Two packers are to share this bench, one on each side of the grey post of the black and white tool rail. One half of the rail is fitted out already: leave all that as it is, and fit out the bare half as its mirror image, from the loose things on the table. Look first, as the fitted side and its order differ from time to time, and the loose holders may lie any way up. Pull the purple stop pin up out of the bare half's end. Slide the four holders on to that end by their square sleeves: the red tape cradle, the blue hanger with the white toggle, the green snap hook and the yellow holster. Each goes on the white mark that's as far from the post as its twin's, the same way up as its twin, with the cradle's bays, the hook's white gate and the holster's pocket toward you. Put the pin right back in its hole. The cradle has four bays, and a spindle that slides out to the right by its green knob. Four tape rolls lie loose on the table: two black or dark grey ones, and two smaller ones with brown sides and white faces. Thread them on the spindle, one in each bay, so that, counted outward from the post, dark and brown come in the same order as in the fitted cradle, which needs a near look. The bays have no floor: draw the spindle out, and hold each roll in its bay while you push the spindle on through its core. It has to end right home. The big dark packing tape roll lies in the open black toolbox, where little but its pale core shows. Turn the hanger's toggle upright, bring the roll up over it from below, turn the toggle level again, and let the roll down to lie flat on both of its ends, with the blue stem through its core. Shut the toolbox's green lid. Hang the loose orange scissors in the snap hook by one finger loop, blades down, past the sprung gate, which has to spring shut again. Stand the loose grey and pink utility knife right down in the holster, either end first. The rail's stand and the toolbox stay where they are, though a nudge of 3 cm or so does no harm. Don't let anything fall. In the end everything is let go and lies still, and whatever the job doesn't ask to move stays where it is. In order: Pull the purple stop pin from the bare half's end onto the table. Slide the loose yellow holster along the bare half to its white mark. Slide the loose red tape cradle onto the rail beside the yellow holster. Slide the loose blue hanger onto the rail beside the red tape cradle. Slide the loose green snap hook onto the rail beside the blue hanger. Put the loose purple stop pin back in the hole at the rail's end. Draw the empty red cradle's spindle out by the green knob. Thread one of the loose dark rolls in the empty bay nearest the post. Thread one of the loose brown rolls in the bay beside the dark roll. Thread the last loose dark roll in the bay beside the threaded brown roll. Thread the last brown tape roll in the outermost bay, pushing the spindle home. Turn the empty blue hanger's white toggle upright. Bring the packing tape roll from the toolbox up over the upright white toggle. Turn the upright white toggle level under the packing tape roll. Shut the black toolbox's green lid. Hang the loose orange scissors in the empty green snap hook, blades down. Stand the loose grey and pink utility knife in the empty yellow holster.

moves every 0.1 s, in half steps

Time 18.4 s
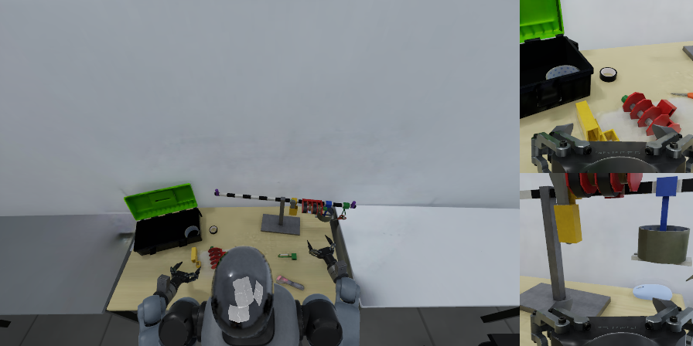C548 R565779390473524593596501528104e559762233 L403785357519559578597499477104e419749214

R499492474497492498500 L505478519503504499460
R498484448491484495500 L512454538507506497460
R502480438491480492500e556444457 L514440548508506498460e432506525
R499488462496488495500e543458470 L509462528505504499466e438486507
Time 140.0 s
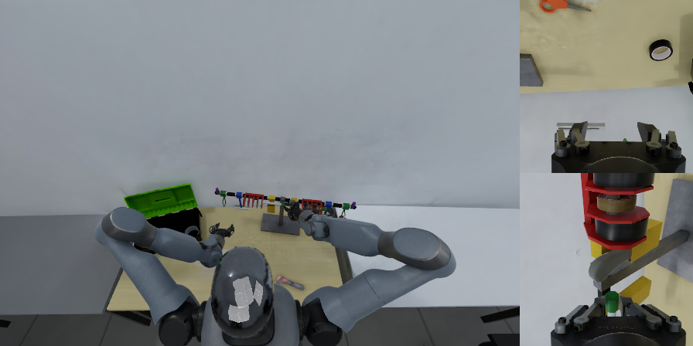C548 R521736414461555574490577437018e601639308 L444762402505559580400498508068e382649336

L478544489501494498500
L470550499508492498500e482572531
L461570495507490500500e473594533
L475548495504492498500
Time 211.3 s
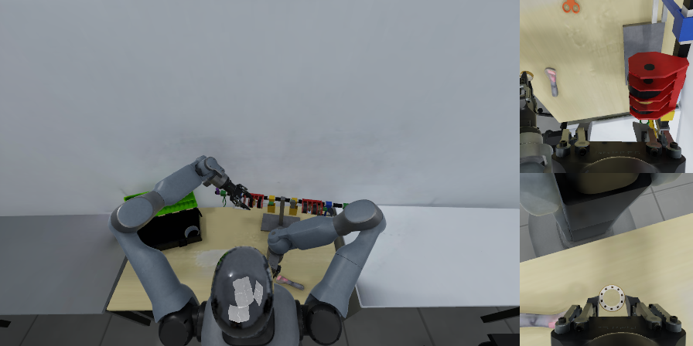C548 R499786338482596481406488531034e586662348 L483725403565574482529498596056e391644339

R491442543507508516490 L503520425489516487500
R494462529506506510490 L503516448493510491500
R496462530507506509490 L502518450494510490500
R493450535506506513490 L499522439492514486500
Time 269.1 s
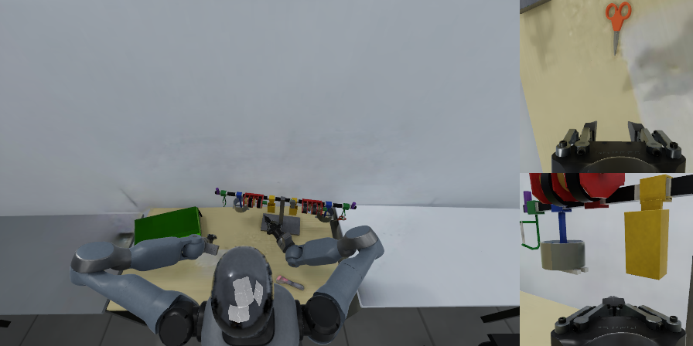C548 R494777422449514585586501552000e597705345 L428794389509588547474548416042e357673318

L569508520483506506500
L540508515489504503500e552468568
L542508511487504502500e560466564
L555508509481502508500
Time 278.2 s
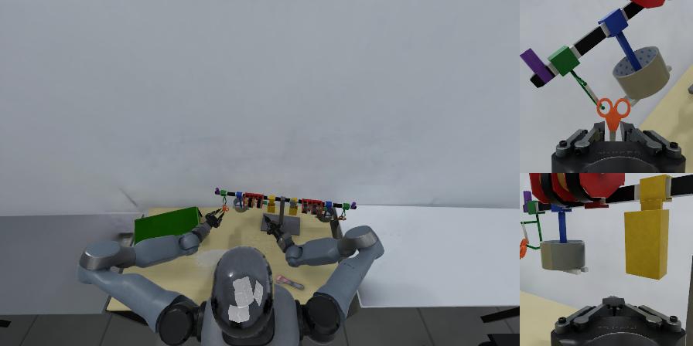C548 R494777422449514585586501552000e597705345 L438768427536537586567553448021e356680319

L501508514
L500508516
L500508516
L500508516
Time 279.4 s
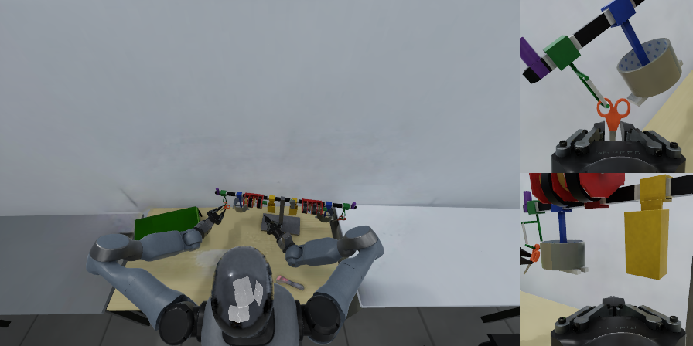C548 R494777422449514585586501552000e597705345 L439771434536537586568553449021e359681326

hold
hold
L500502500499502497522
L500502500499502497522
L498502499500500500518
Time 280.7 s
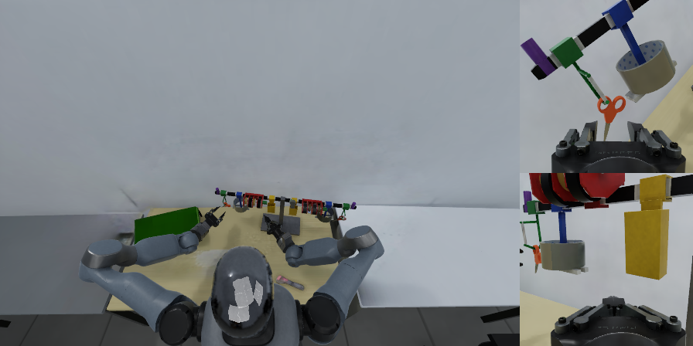C548 R494777422449514585586501552000e597705345 L437770430537537585568552448041e356681320

L496492484
L496490484
L495490485
L496492488
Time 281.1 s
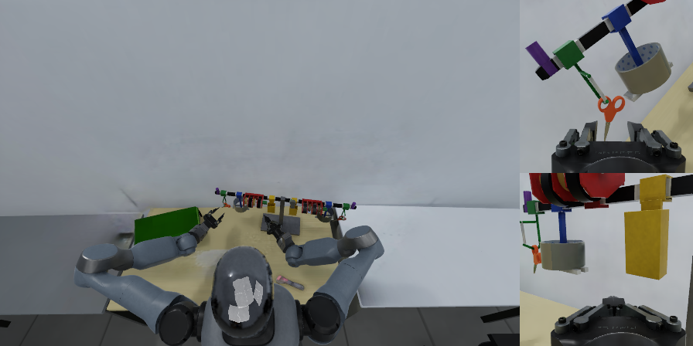C548 R494777422449514585586501552000e597705345 L435768426537537585568552448041e354681316

L496494488
L496494488
L497492489
L496492491
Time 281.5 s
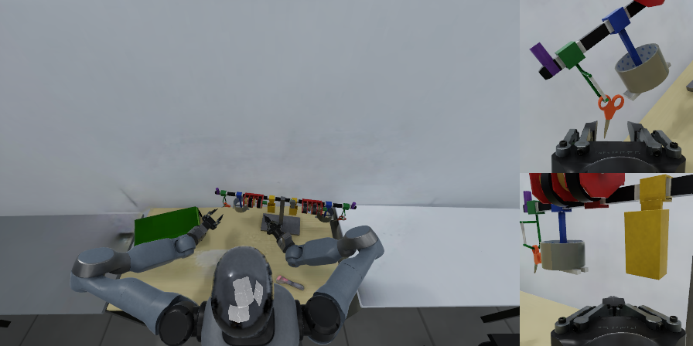C548 R494777422449514585586501552000e597705345 L434767424537537585568552448041e353681313

L497494493
L499498497
hold
hold
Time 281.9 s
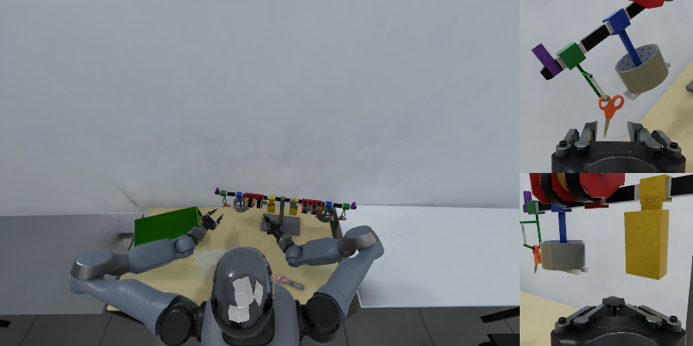C548 R494777422449514585586501552000e597705345 L434767424537537585568552448041e352681312

hold
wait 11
L521508480496508502514
L541518459492518502514
L549522450488522500510
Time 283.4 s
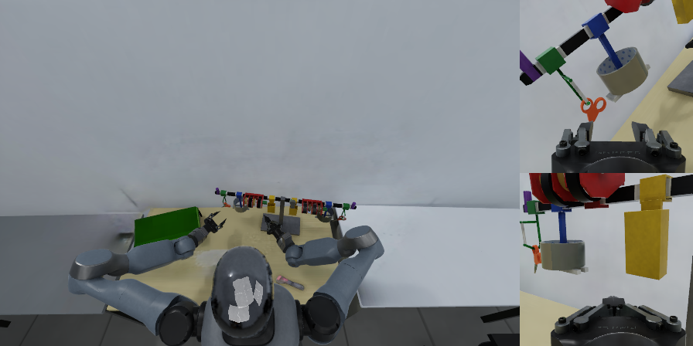C548 R494777422449514585586501552000e597705345 L440770418544541580562551440054e352680311

L545522452488520500500
L548520454488520500500
L549520453488520500500
L548518452490522501500
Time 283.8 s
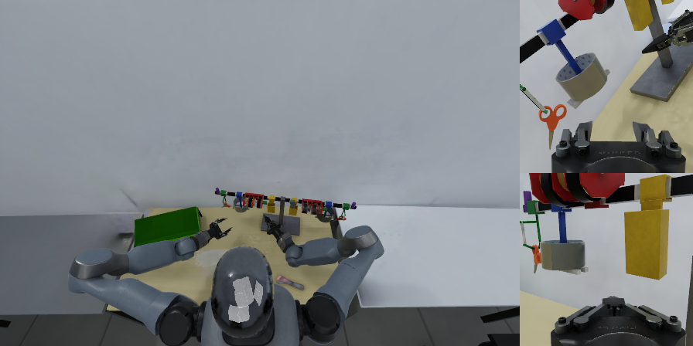C548 R494777422449514585586501552000e597705345 L450774407555548569552545427055e353679312

L549520450490522501500
L548520454489520498500
L549522453488522500500
L546526450488522500500e508504519
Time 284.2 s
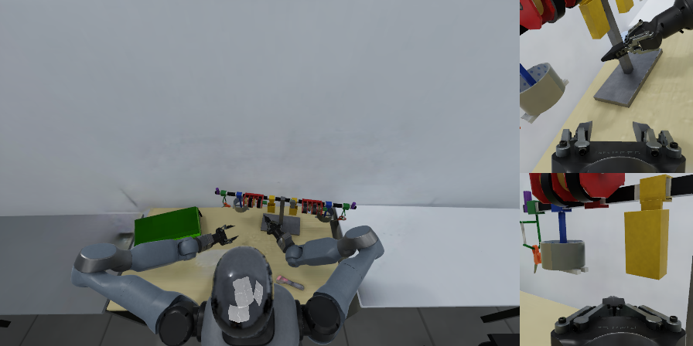C548 R494777422449514585586501552000e597705345 L460779397565553555538539416055e355678316

L544522454488520500500e508506521
L544524454488520500500
L548522454490522501500
L545524452490520501500
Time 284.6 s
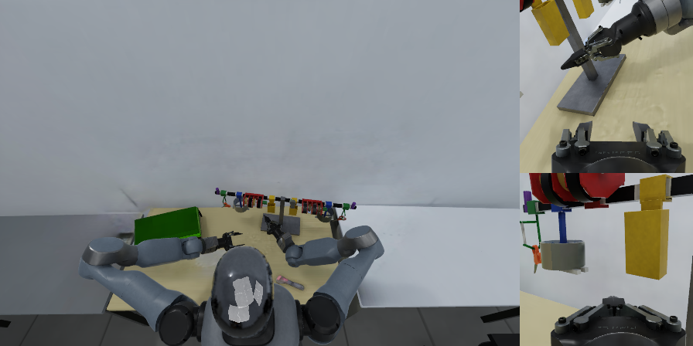C548 R494777422449514585586501552000e597705345 L470784386572557540524533409055e358678323

L547522453488520500500
L547524453487520502500
L544522457490520501500
L545522452488522500500
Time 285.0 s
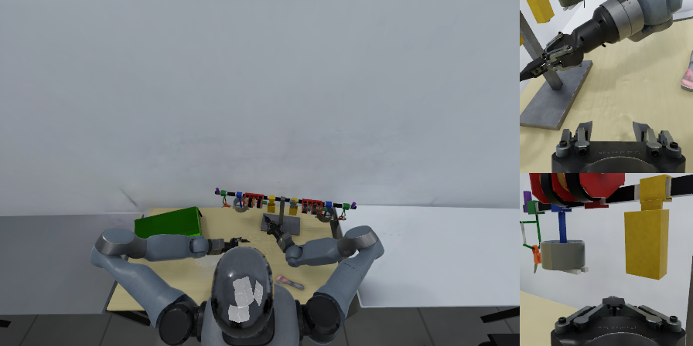C548 R494777422449514585586501552000e597705345 L479787377576560525511526404055e363677330

L545524452488522500500
L544522457490520501500e529516541
L545524455488520500500e530520539
L547524453488520500500
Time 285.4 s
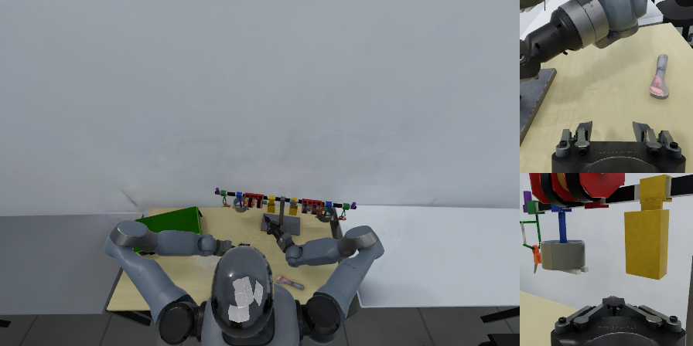C548 R494777422449514585586501552000e597705345 L489793365578562505494517402055e371680340

L545522455488520500500
L547522453488520500500
L547524456490520501500
L543522458490520501500
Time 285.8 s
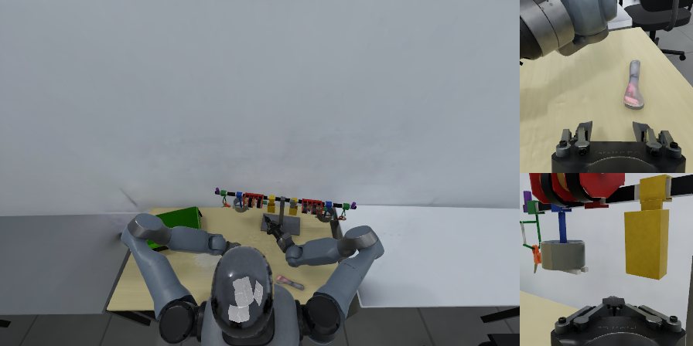C548 R494777422449514585586501552000e597705345 L499797355577563488478508403055e380683349

L526512476493512500500
L519510483496508500500
L521510480494510499500
L524510479494510499500
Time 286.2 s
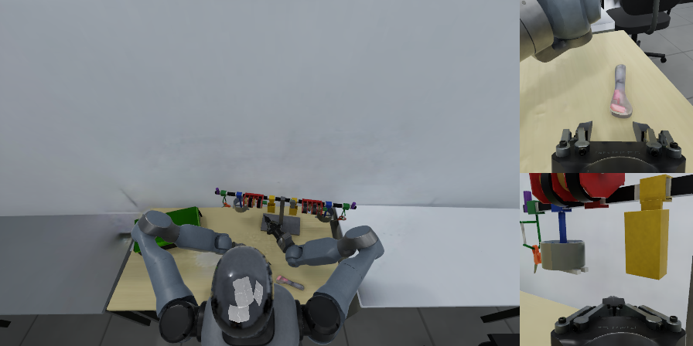C548 R494777422449514585586501552000e597705345 L503799350576562479470504405055e386685354

L517510487496506500500
L514506488497506501500
L513504489497504501500
L511504493497504501500e504514505
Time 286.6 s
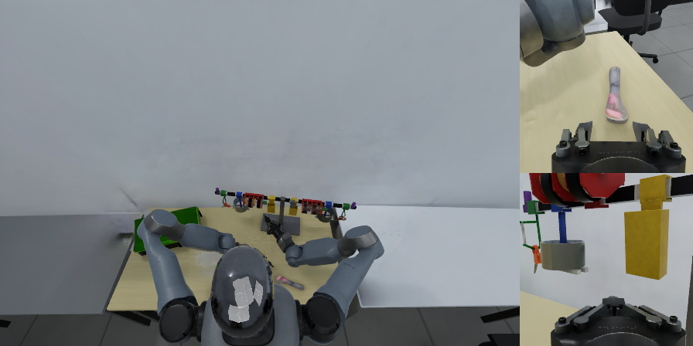C548 R494777422449514585586501552000e597705345 L506801347574562475466502406055e390687356

L507506492e501516503
L509506493498502499500
L509506493498504499500
L509504493
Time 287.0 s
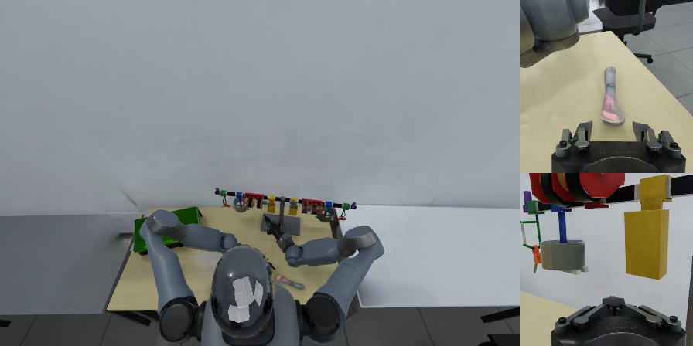C548 R494777422449514585586501552000e597705345 L508802345574562472464501407055e391689357

L504500498
hold
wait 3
L521518492
L541536482497500501500
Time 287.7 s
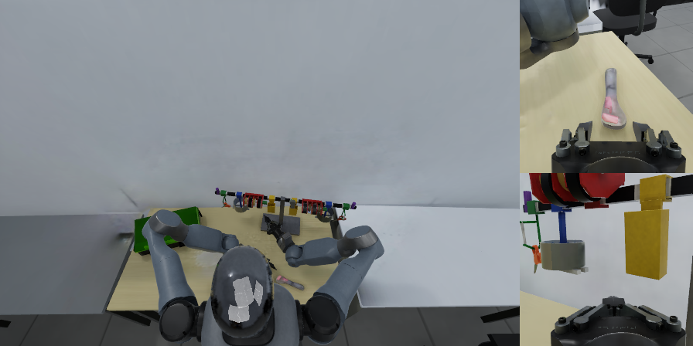C548 R494777422449514585586501552000e597705345 L510803345574562473464502407055e392690358

L535534481
L523524493
L518520497
L520518493
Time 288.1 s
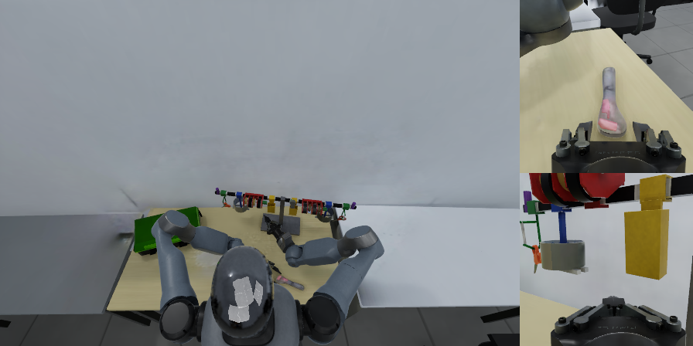C548 R494777422449514585586501552000e597705345 L516809341573562471464500407055e398696361

L511510497500498500460
L504504500500498500460
L499502502500500500460
L500502500500500500468
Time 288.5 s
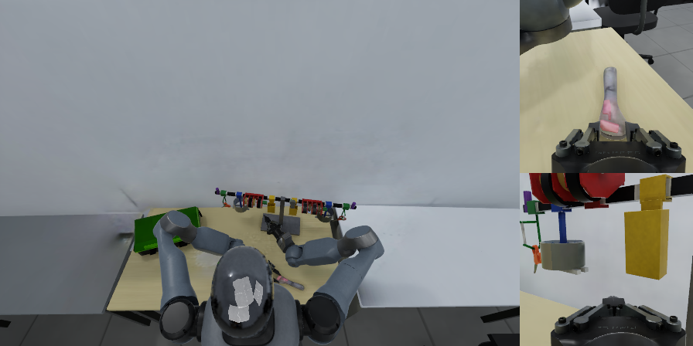C548 R494777422449514585586501552000e597705345 L517809341574561472464500407033e399697361

L500502500500500500468
L500502500500500500468
L500480500
L500456500
L502440501
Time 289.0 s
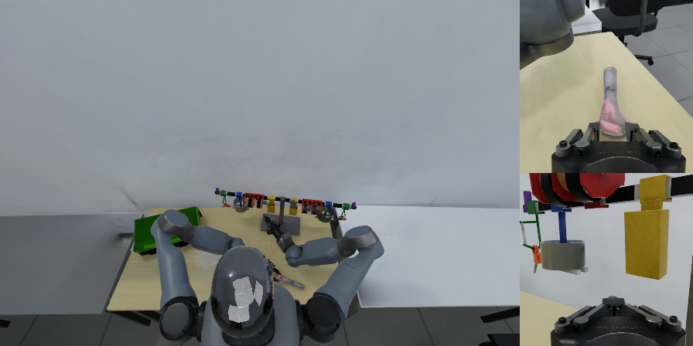C548 R494777422449514585586501552000e597705345 L517804341574562472465500406033e398693361

L501442498
L501466498
L501488498
hold
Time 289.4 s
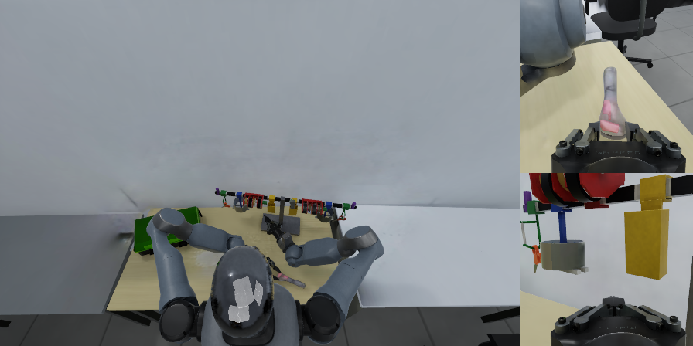C548 R494777422449514585586501552000e597705345 L517799341574561472464500407033e396689360

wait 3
R520490482503498499500 L500480507507508500490
R541480462504494500500 L502464513513516501490
R551478454502492504500 L506456517517518499490
R532484470501494503500 L504470512510512499490
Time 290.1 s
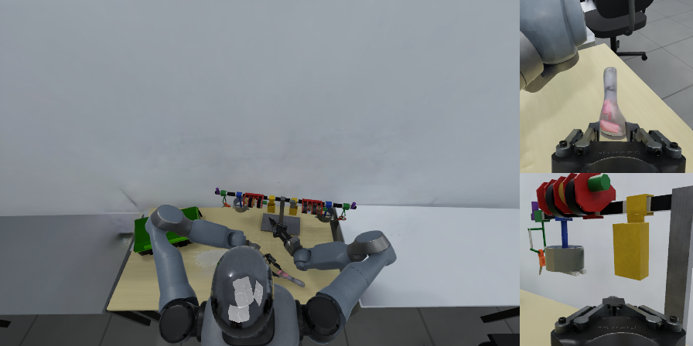C548 R501774416445511583584500555000e604702338 L517793343571564471456507410033e397683360

R532484470501494503500e539492451 L503472511510512499490
R539476458502492504500e549490434 L501466514516516500490
R554478456502494504500 L502458520518516501490
R530484469502494504500 L504472509512512500490
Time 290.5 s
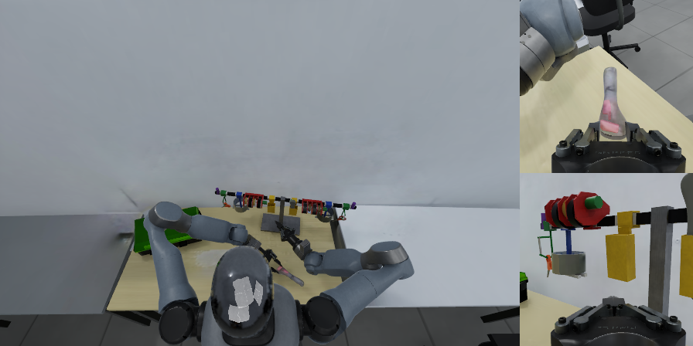C548 R511770408441509580581500559000e614698324 L517786346567567470447516417033e398676359

R532482470503494502500 L501476510512512500490e500482496
R541476459503492502500 L497472512515516502490
R553478457502494504500 L501462522518516501490
R531482472502494504500 L501476514511510502490
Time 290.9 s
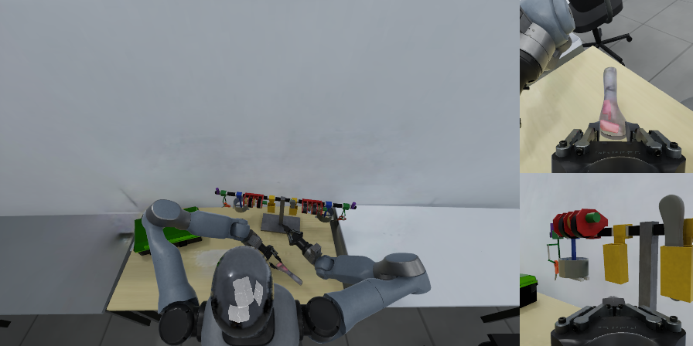C548 R518766401437506577578501563000e619695313 L516782348563571470439522424033e399671358

R532482470502494501500e522494436 L501478514511510502490
R541476462503492502500e524492417 L496474519517514503490
R555476458502494504500 L499466525520516502490
R536482475 L501476514511512502490
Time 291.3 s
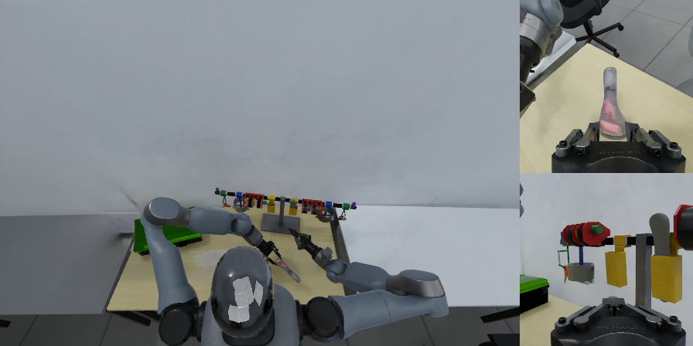C548 R527762393433504574574501568000e624693295 L515776352559576471431529434033e401664356

R536484475503496502500 L500478516512510503490
R541478462505492503500 L496474523516512505490
R558478462503494502500 L496468526518516506490
R538484476 L499480518512510503490
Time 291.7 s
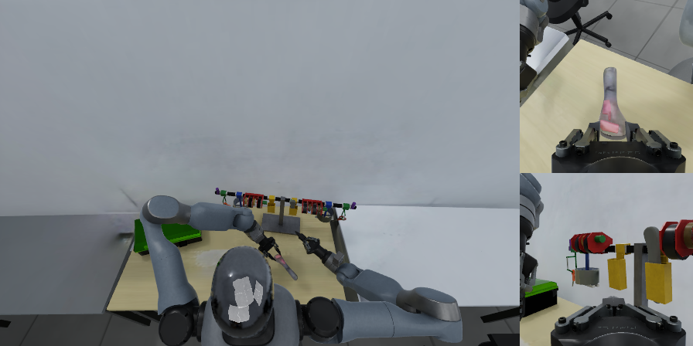C548 R536758386429501570570501571000e625692282 L514772356553580474424532443033e403658355

R516492496 L496472526519512504490e503480490
R502494501 L490464536527520509490e506468485
L493452547529522510490
L492454549531520511490
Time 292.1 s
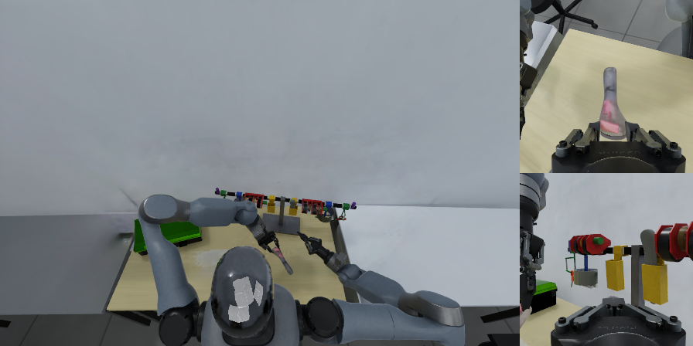C548 R537757385429501570570500571000e625692280 L511765363544588483415535461033e405651352

L492452553532518512490
L491452550531518511490
L492452553531518511490e509470482
L491450555531516514490e509476485
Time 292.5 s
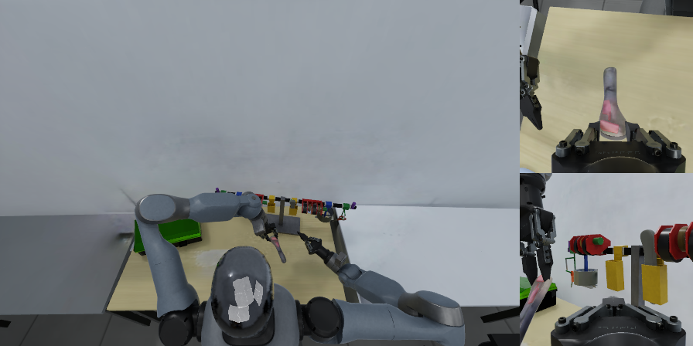C548 R537757385429501570570500571000e625692280 L508756374534594498408533481033e408643347

L495448555531514514490
L495446555532514512490
L498466534519508507490
L498466531518506509490e504492493
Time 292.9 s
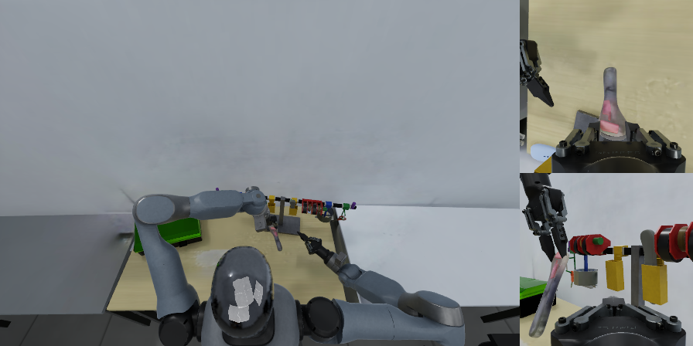C548 R537757385429501570570500571000e625692280 L506747384526595514404527494033e411637343

L492456544527510514490e507488492
L501462533519506507490
L499462532521504508490
L495452544528508512490
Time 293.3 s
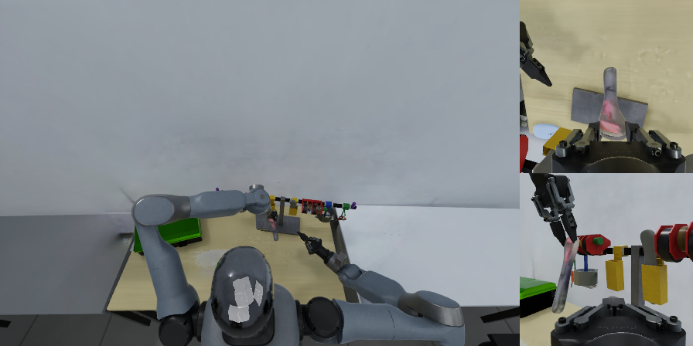C548 R537757385429501570570500571000e625692280 L505739392520594529402520503033e412634341

L500460531521506508490e503492495
L499460530521504508490e501498498
L497452536526506511490
L501458526520506510490
